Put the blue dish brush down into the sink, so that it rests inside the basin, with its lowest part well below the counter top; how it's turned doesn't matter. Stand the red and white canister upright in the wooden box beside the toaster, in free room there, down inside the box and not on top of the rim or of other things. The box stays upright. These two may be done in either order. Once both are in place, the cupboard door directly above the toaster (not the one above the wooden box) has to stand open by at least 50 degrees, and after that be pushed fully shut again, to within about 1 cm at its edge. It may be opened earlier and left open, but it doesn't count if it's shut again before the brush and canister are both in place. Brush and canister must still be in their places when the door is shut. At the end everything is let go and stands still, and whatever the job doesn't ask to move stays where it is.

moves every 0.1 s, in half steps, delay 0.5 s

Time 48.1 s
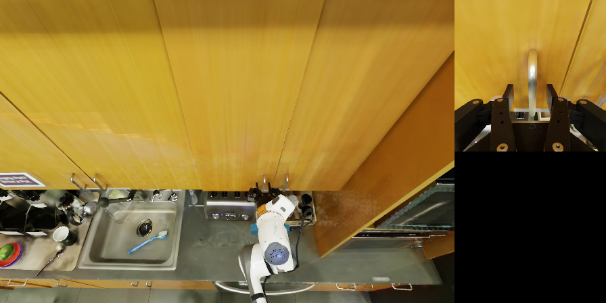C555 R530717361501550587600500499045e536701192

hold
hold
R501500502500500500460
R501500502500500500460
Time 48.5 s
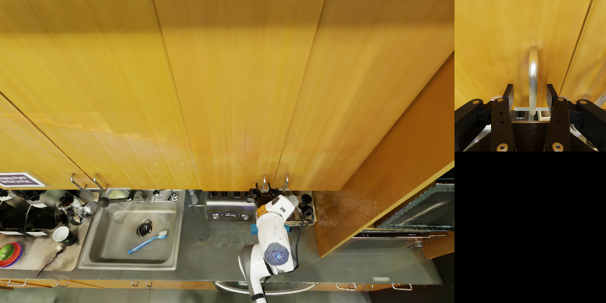C555 R530717361501550586600499499045e536701191

R501500502500500500460
R501500502500500500470
R501500502500500500480
R497500503500500500490
R496500501500500500491
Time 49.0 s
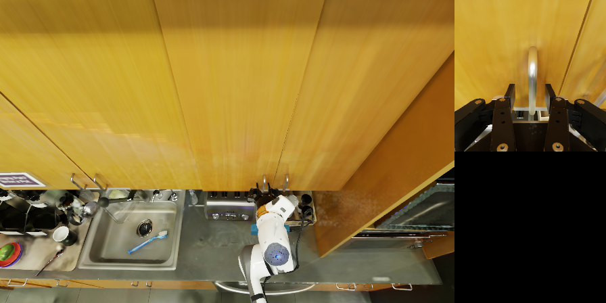C555 R530717361501550586600499499031e536701191

R496500501500500500491
R496500501500500500491
R496500501
R496500501
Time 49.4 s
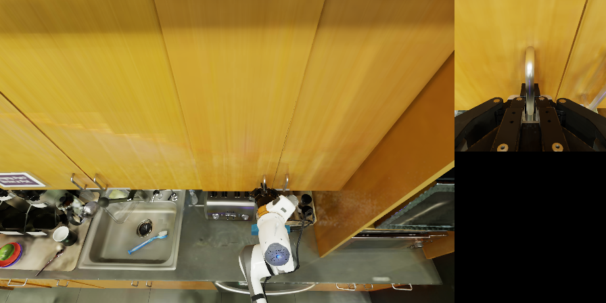C555 R531717361502550586600499498010e535701191

R496500501
R496500501
R492500472500514500491
R488500442500526500491
R487500441500528500491
R479500426500532500491
R474500417501536502491
R473500418503534500491
R463500413504536502491
R458500410504538502491
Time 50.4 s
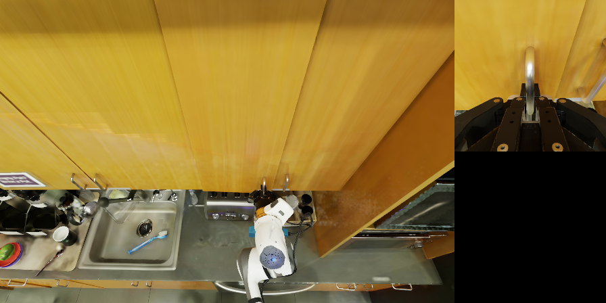C555 R530717356510551585599499490010e530700187

R457500418504536502491
R452498418506536500491
R444498419506538500491
R448498429506534500491
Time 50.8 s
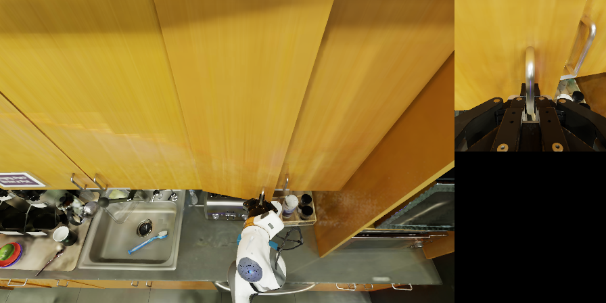C555 R528717345525552582596498472010e519701177

R441498430506534500491
R436498431506536500491
R440500441504532502491
R434500443504534502491
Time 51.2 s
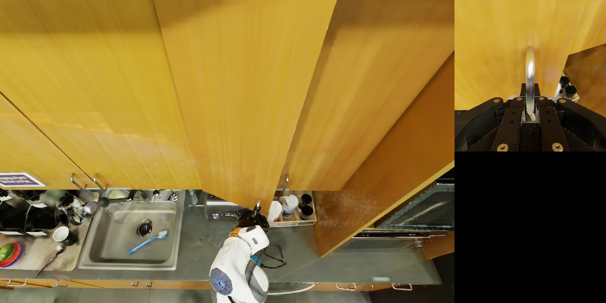C555 R522717333541552575588498453010e510704169

R436500449504534505491
R440500457504534505491
R458500472502524506491
R466500481502522506491
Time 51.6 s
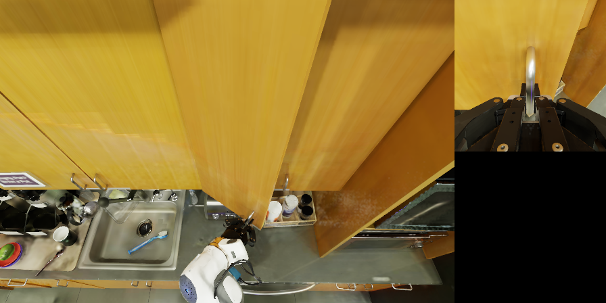C555 R514717322556550566577497437010e503707164

R473500486500522506491
R475500489500522506491
R477500491500520506491
R482500494500518506491
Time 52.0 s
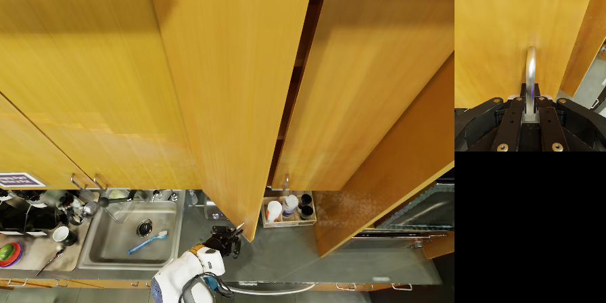C555 R505717313566549557567498426010e497708163

R486500496500516506491
R487500498500514506491
R487500498501514507491
R487500498501514507491
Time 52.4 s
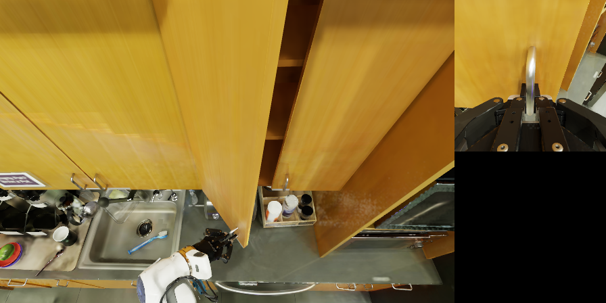C555 R500717310570548552560498420010e494707164

R492500499501512507491
R496500501501510507491
R500500503501508507491
R501500504501508507491
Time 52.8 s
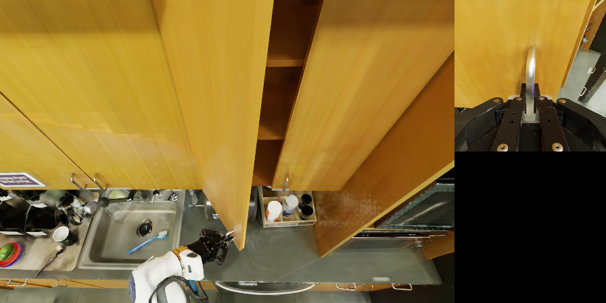C555 R497717309573548548556498417010e491706166

R504500505501506507491
R504500505501506507491
R504500505501506504491
R504500505
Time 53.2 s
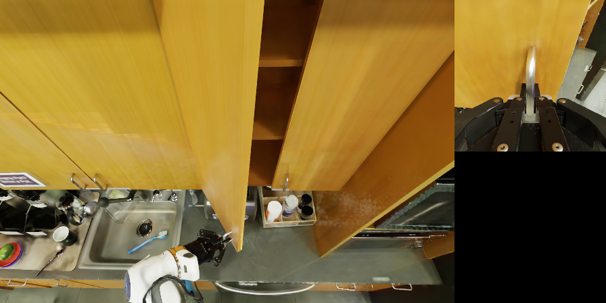C555 R496717308574548547554498416010e490706167

R504500505
R502500506
R501500504
R498500504
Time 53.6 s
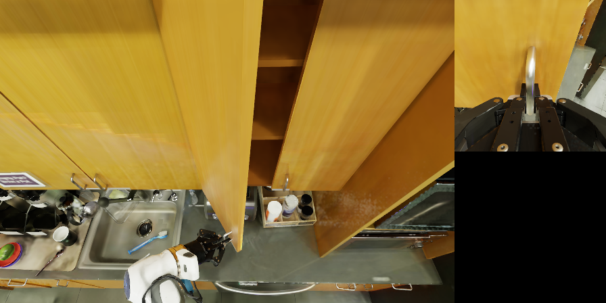C555 R496717308574550545553499415010e490705168

R498500504
R497500503
R497500503500498500520
R497500503500498500520
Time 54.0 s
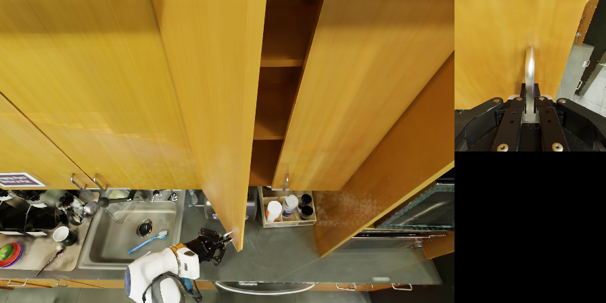C555 R496717308574551544551499414010e490705169

R497500503500498500519
R498494501502498499509
R500490497
R500488494
R502490493
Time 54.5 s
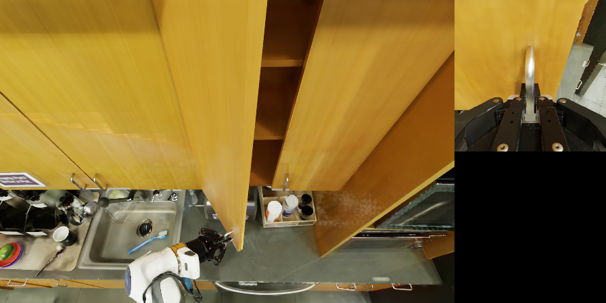C555 R496718309574551544551499414020e490705169

R502492493
R503494495
R503496495
R503500497
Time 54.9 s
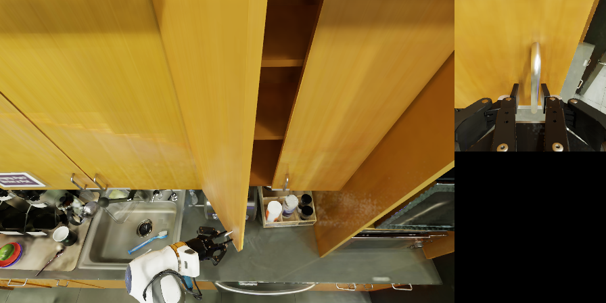C555 R496718309574551544551499414030e490704170

R529502515499488498500
R554504533499478498500
R567504535499476498500
R576506541497468500500
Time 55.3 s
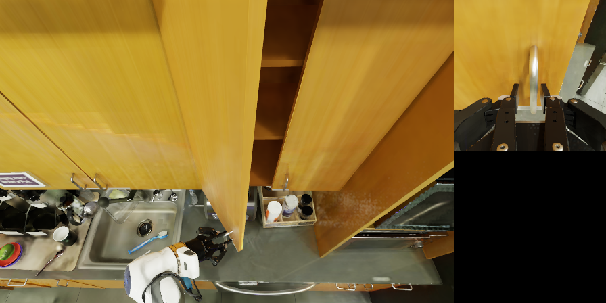C555 R496717309574550545551500414030e490705169

R577506548497462497500
R565506542497464497500
R561508548499462498500
R558510553499460498500
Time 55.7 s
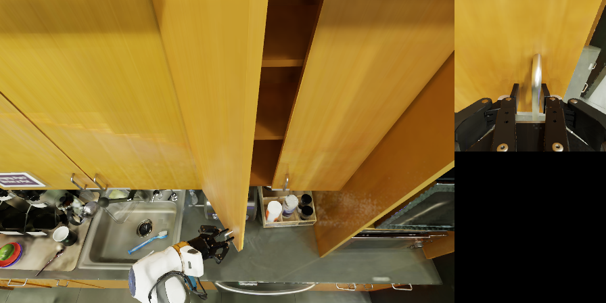C555 R500716313571550550557501418030e491705167

R547510549499464498500
R548510557497462500500
R545510566496458498500
R537512566496462498500
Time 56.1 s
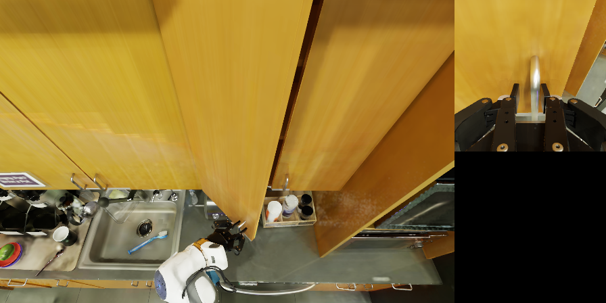C555 R511716320561550561570500429030e497706165

R536514577496462498500
R534514587496460498500
R526514580496464498500
R524512590496462498500
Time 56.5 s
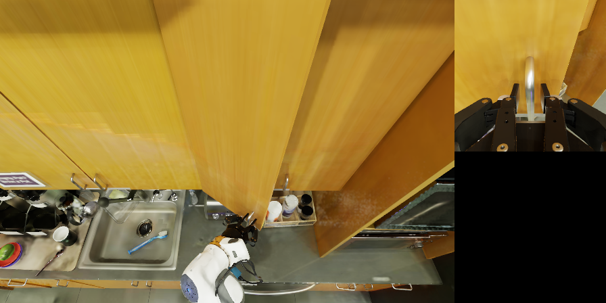C555 R519715328549549572583501444030e503706166

R520508598496460498500
R516506594497462500500
R511506590496466501500
R504506583496470501500
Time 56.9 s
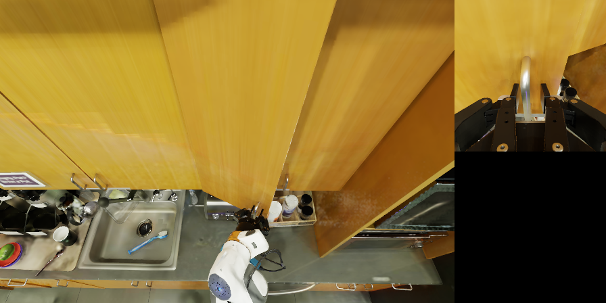C555 R526716337535549580592500460030e511703170

R499504574497474500500
R496502558497480500500
R494502552497484500500
R493502545498486501500
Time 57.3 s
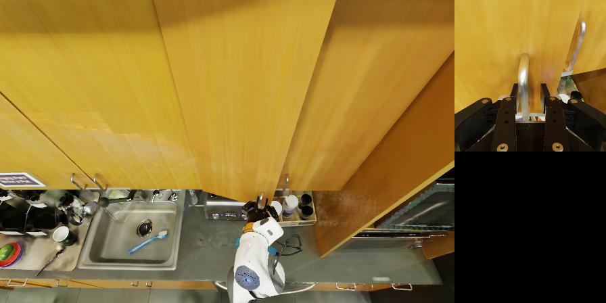C555 R530717347520549585597499477030e519701178

R495502544498486501500
R495504541498488501500
R494504539498488501500
R494504539498488501500
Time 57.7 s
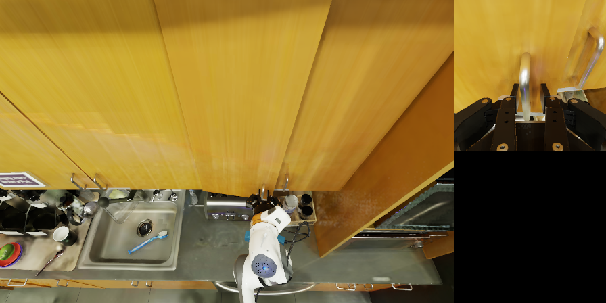C555 R531717354511550586599499487030e526699185

R493504535498492501500
R493504532498492501500
R493504529499494498500
R493506526
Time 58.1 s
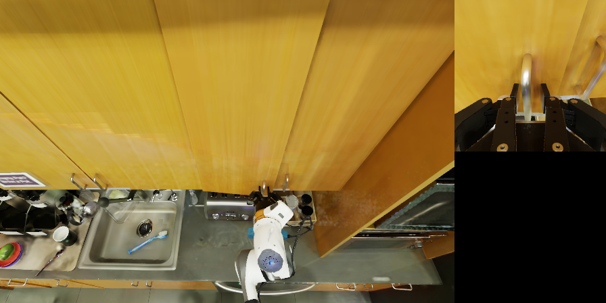C555 R531717357507550586600499493030e529699188

R492506522
R492506522
R491506521
R493506519
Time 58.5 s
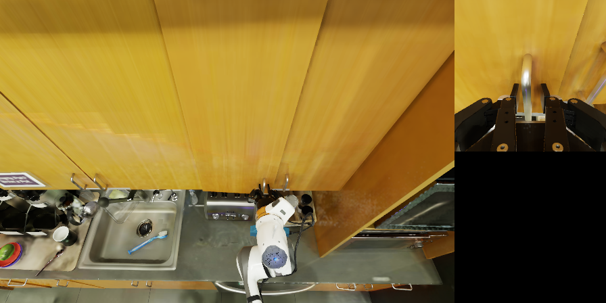C555 R531716360504550587600499496030e531699190

R494506518
R496504514
R498502507
hold
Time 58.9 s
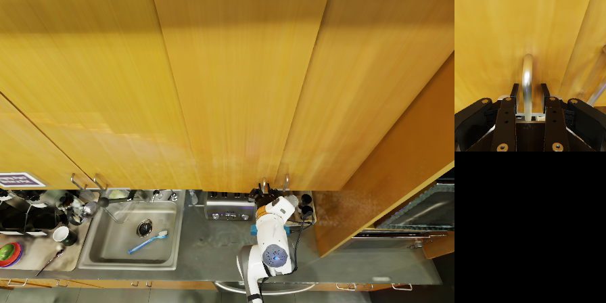C555 R531716360504550587600499496030e531699191

hold
R502498496
R502498496
R502500496
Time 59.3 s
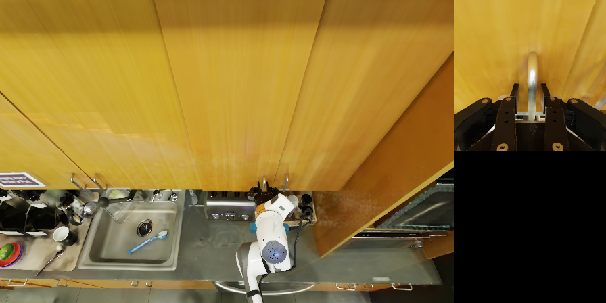C555 R530717363503550586600499497030e531698193

R502500496
R500500497
R499500496
R499500496
R499500496
R499496467500498503540
R498494436498498501540
R496496414498500501540
R497500419497500500540
R497504419499500498536
